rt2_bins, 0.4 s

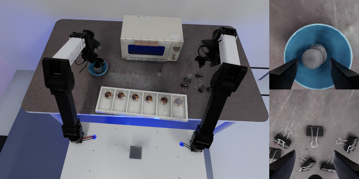R 432 -377 104, 1 0 -100, 16 -99 0, 58. L 415 268 84, 18 -11 -98, -56 -83 -1, 49. Camera -175 11 857, 49 2 -87, 6 -100 2

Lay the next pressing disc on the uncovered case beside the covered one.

0 128 128 128 128 128 128 85 130 130 124 128 127 71 109
